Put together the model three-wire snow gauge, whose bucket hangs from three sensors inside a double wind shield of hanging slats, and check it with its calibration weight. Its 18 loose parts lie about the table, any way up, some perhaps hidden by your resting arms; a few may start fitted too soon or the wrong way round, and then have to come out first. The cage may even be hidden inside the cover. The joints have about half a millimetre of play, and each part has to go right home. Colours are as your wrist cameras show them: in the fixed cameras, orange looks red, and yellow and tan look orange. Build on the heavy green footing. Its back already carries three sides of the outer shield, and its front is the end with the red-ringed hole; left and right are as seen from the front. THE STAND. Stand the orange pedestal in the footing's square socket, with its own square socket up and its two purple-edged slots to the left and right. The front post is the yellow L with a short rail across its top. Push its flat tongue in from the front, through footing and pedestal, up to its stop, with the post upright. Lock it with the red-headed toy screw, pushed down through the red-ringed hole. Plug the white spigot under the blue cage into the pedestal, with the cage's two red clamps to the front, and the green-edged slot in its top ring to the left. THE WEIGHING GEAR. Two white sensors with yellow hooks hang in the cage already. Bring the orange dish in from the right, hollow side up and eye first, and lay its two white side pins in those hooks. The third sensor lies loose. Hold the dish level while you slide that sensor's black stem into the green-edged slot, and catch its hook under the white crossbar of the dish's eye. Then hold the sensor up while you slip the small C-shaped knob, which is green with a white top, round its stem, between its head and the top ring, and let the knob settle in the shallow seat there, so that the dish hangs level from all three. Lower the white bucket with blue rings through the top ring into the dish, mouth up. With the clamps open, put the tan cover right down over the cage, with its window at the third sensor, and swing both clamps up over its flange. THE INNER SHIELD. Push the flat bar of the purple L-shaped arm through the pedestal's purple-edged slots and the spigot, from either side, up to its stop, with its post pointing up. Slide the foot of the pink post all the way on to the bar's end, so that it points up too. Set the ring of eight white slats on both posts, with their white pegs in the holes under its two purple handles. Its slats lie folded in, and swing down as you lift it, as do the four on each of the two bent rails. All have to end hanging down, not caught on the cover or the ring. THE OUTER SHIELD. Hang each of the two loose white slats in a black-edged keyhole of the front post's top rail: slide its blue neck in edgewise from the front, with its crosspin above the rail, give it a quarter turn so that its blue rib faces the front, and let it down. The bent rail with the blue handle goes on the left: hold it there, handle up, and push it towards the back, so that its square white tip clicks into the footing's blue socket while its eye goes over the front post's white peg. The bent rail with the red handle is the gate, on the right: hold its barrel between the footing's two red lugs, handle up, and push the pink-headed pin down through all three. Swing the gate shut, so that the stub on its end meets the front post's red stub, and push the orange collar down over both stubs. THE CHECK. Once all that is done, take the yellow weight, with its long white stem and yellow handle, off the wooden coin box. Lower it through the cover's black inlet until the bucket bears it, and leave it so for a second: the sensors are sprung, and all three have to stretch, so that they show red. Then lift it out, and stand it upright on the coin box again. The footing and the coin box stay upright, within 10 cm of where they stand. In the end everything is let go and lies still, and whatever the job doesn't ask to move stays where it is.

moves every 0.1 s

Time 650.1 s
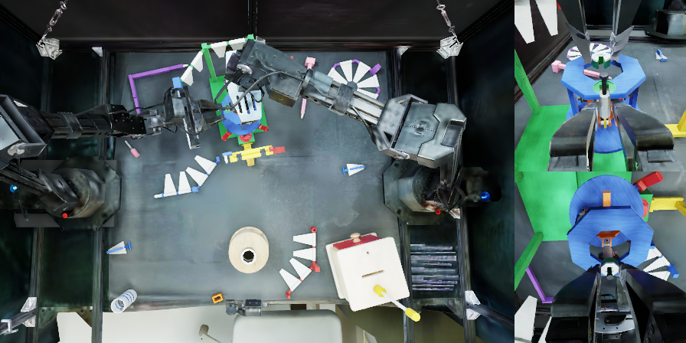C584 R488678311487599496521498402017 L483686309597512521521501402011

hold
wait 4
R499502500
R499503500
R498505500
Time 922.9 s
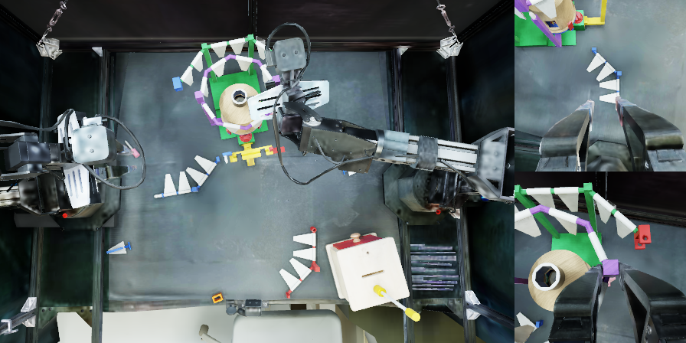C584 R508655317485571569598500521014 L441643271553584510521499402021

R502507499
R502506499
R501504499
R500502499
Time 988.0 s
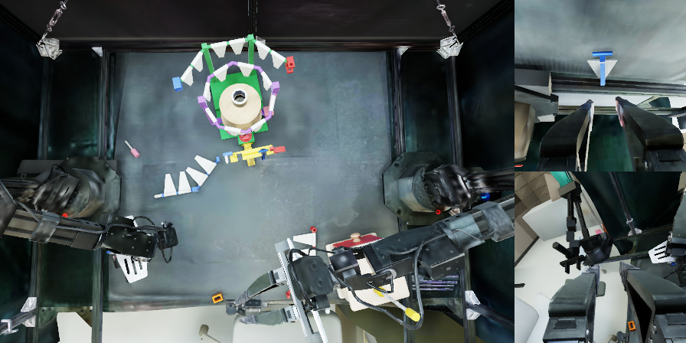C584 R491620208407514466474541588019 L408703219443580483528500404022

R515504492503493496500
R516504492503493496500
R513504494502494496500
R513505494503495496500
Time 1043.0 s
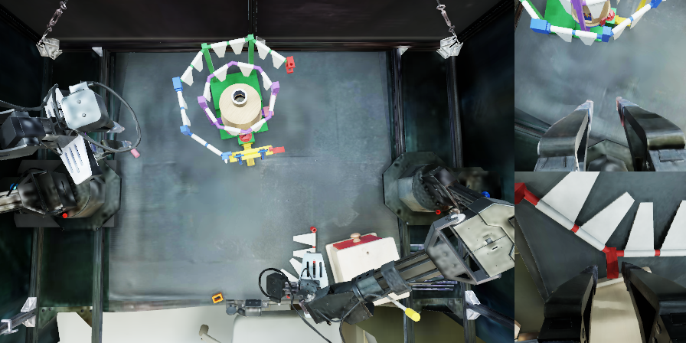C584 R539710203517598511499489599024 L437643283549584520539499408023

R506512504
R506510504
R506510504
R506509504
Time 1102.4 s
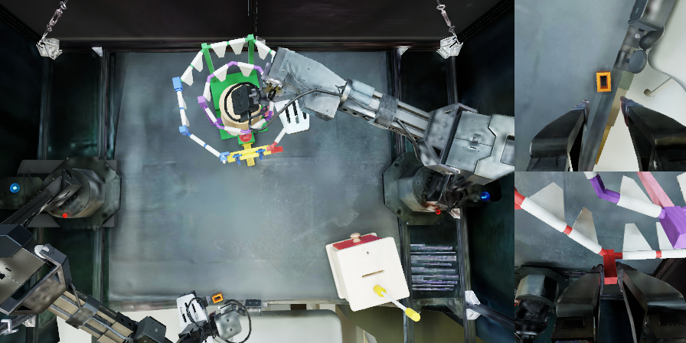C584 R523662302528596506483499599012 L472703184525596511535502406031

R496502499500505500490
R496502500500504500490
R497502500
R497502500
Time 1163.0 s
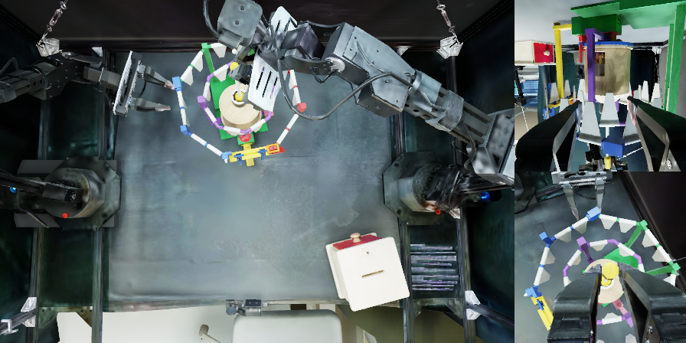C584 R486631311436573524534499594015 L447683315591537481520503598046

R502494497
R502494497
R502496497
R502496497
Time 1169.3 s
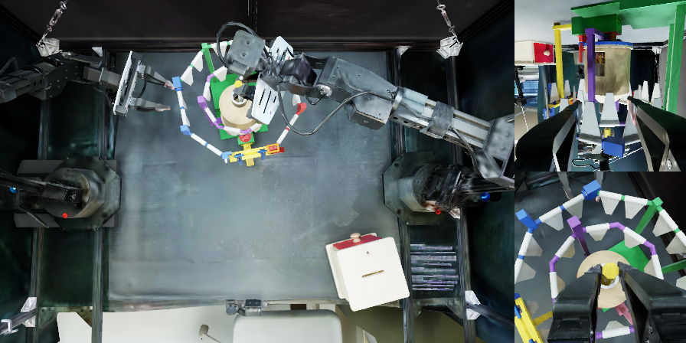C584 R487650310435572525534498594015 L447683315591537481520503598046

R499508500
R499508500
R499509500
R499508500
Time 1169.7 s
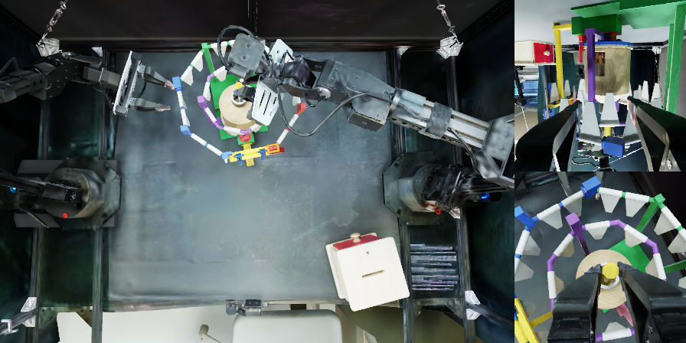C584 R487652310434571525534498594015 L447683315591537481520503598046

R499509500
R499508500
R499508500
R499509500
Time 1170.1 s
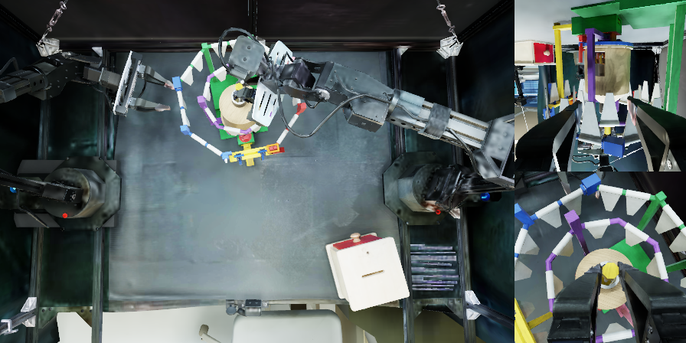C584 R487653310434571525534498594015 L447683315591537481520503598046

R499508500
R499508500
R499508500
R499509500
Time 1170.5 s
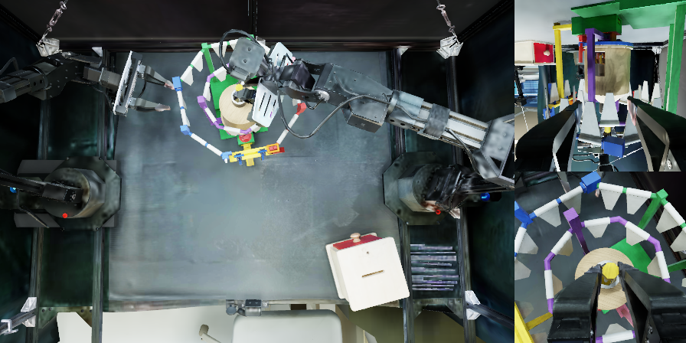C584 R487655310434571525534498594015 L447683315591537481520503598046

R499510500
R498509500
R498510501
R499511501
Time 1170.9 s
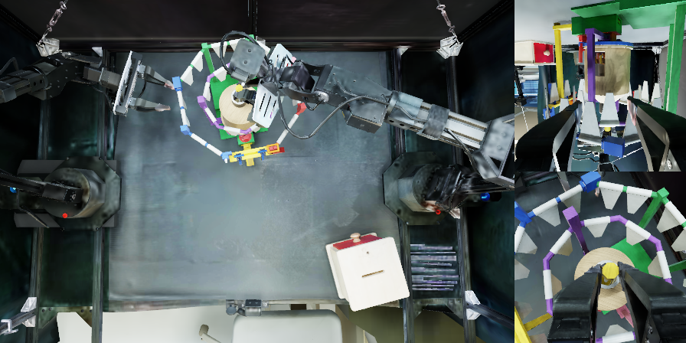C584 R487656310434571525534498594015 L447683315591537481520503598046

R499511500
R499509500
R499508500
R498508500
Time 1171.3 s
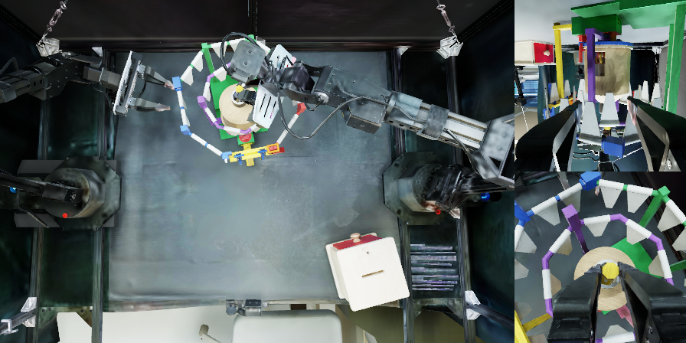C584 R487656310434571525534498594015 L447683315591537481520503598046

R499507501
R499506501
R500503501
hold
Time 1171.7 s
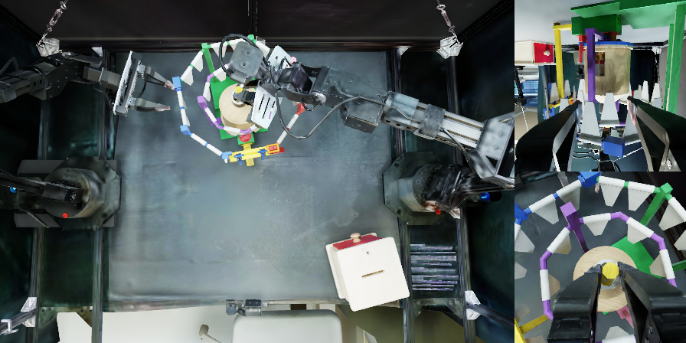C584 R487658311434571525534498594015 L447683315591537481520503598046

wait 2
R500501500500500500514
R500501500500500500514
R500499500500500500511
hold
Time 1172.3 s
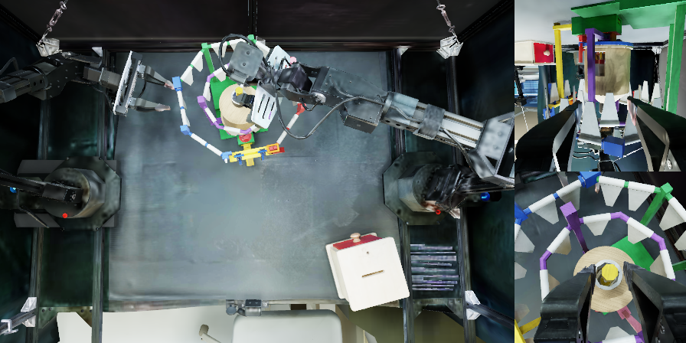C584 R487658311434571525534498594027 L447683315591537481520503598046

hold
hold
hold
hold
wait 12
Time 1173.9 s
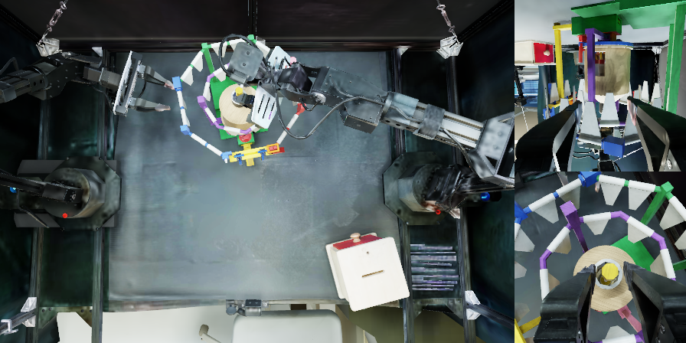C584 R487658310435572525534498594027 L447683315591537481520503598046

hold
hold
hold
hold
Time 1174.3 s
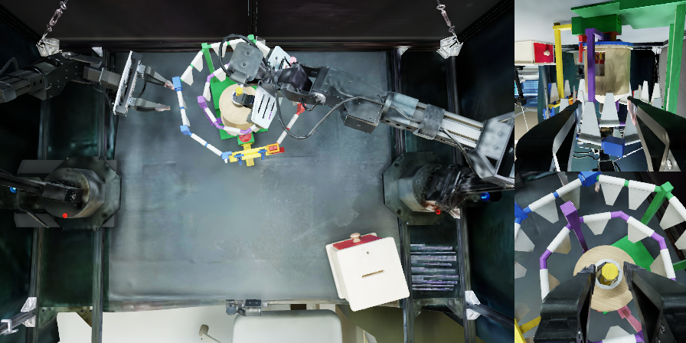C584 R487658310435572525534498594027 L447683315591537481520503598046

hold
hold
hold
hold
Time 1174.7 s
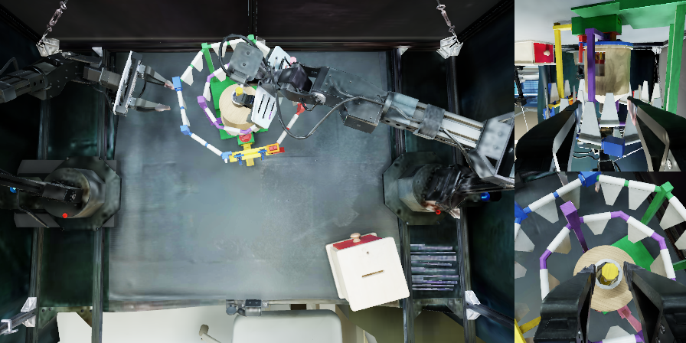C584 R487658310435572525534498594028 L447683315591537481520503598046

hold
hold
R500501500500500500473
R500500500501500500473
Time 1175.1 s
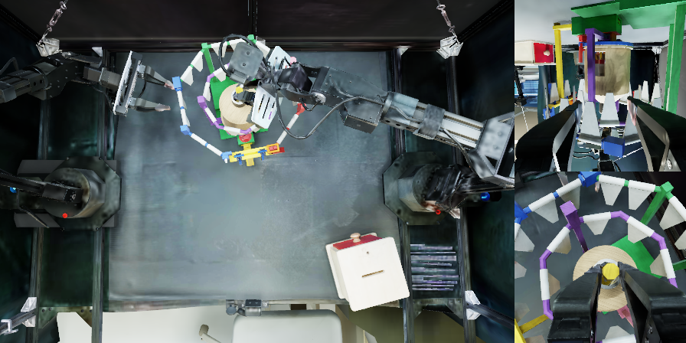C584 R487658311435572525534498594015 L447683315591537481520503598046

R500501500500500500486
R499500499500500500486
R500500500500500501486
hold
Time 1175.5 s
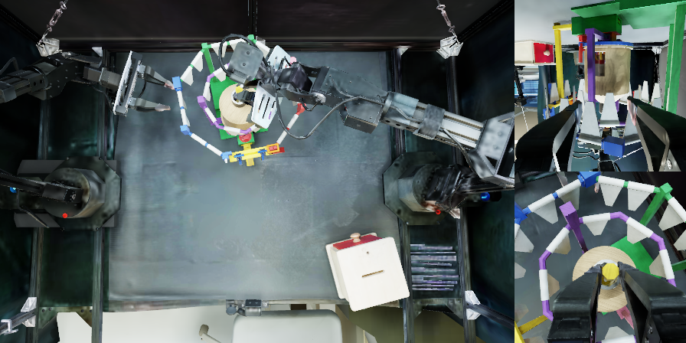C584 R487658311434571525534498594015 L447683315591537481520503598046

hold
hold
R501501499
hold
hold
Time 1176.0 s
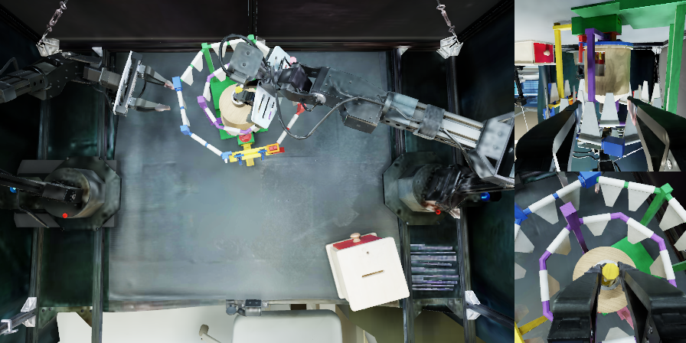C584 R487658311434571525534498594015 L447683315591537481520503598046

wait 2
R501494500
R501488501
R500476501
R499465501
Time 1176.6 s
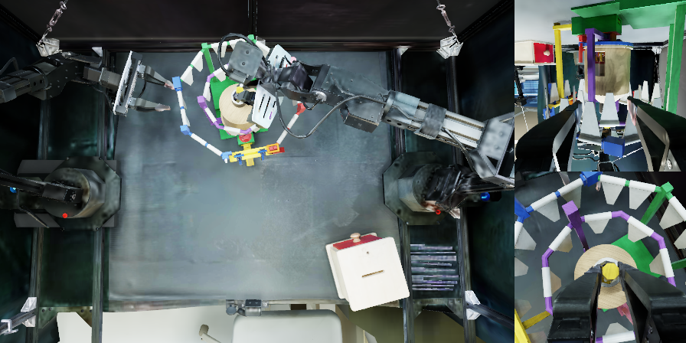C584 R487656310436573524533498594015 L447683315591537481520503598046

R498458502
R499456502
R499456502501501503490
R500456502501501503490
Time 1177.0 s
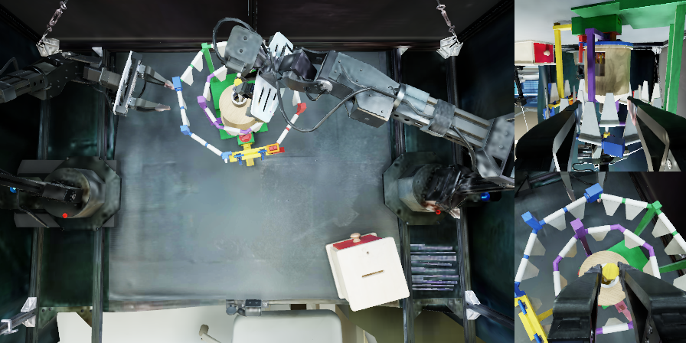C584 R487645310436573523533498595015 L447683315591537481520503598046

R500461502
R500465502
R500468502
R500470502
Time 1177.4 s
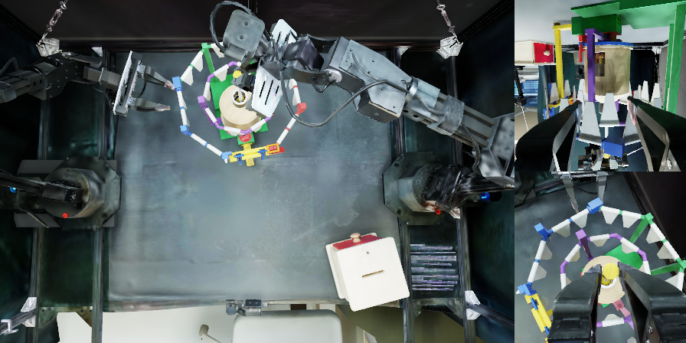C584 R487636310435572524532498595015 L447683315591537481520503598046

R500472502
R499473502
R499475503
R498477503
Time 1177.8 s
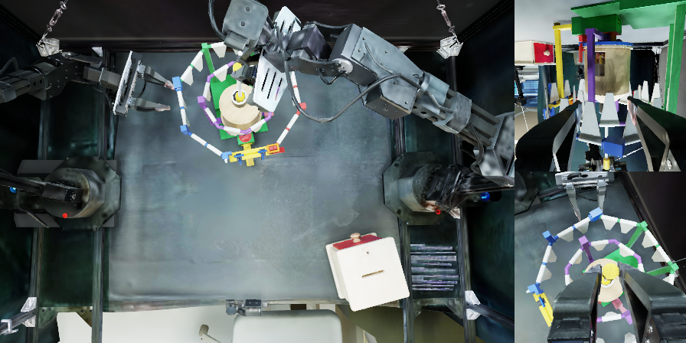C584 R487628310434572524532498595015 L447683315591537481520503598046

R499477503
R499478503
R499484503
R499491503
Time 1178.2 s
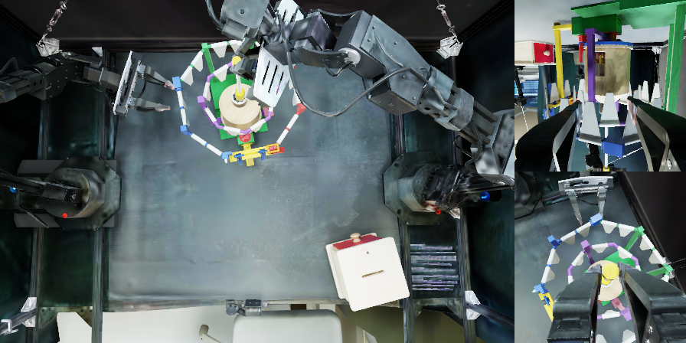C584 R487623310434572524532498595015 L447683315591537481520503598046

R499495503
R498496503
R499496503
R499496503
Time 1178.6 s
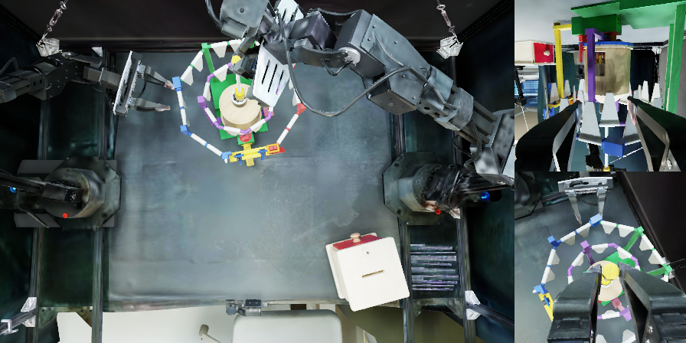C584 R487622310434572524533498595015 L447683315591537481520503598046

R499497503
R499498502
R500499502
hold
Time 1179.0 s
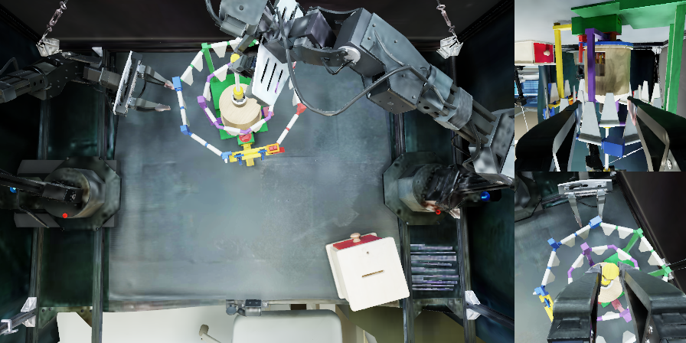C584 R487622310434571524533498594015 L447683315591537481520503598046

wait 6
R499490488500497500490
R498481477500494499490
R497483472501493500490
R497492472500493500490
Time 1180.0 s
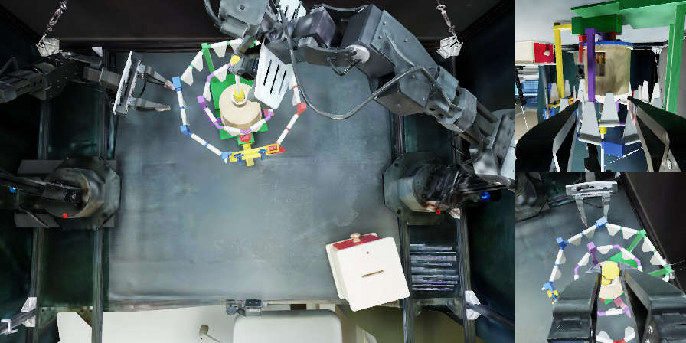C584 R487618306434571522530498595015 L447683315591537481520503598046

R497497474500494500490
R501497476501494500490
R501497475501494500490
R502497475501494500490
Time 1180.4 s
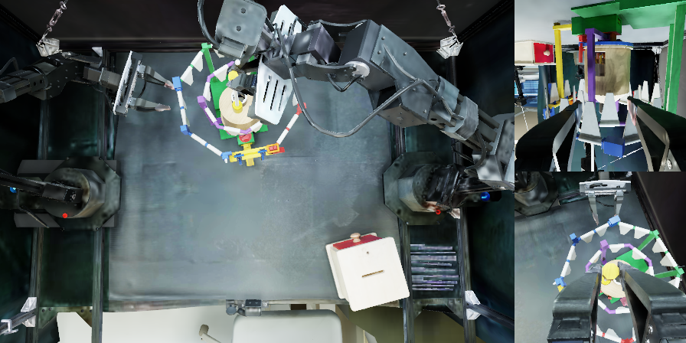C584 R486617300433572519525498597015 L447683315591537481520503598046

R501498475501494500490
R502498476501494501490
R502498475500494501490
R503498476500494500490
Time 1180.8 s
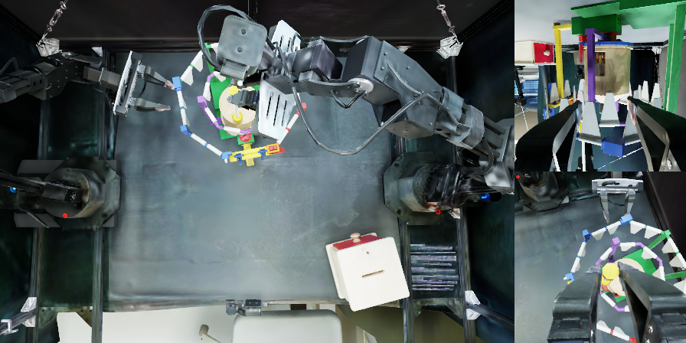C584 R486617294432572515521498598015 L447683315591537481520503598046

R503498476501493500490
R503499475501493500490
R503500475500493500490
R504499475500494500490
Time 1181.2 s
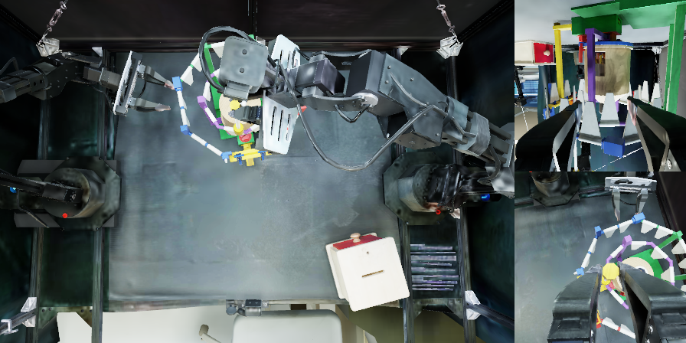C584 R487618288431572512515498599015 L447683315591537481520503598046

R504499476501494500490
R504499476501494500490
R504499476501494500490
R505500477501494500490
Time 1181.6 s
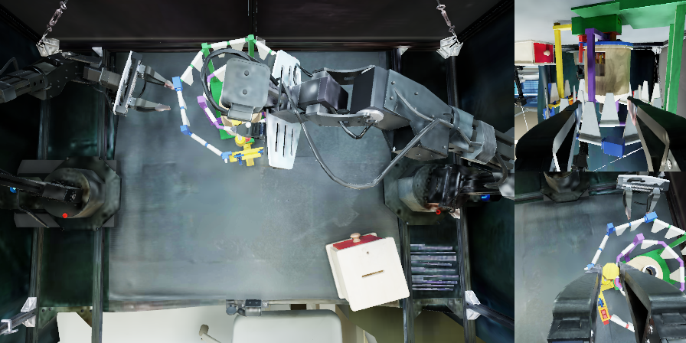C584 R488618282431572508510498599015 L447683315591537481520503598046

R505500476501494501490
R505500476500493501490
R505501475500493500490
R505501476500494500490
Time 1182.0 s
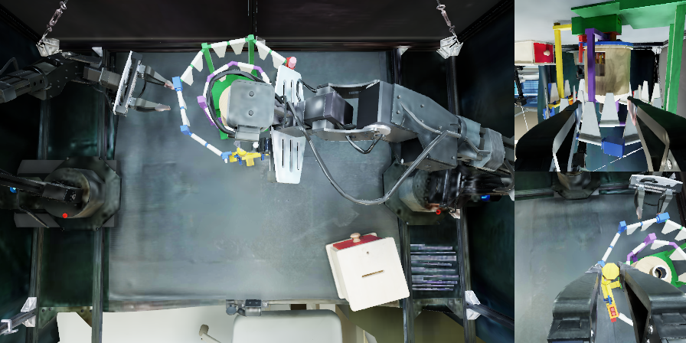C584 R489618276430572505505498600015 L447683315591537481520503598046

R505501476501494500490
R505501477501494500490
R506501477501494500490
R507502477500494500490
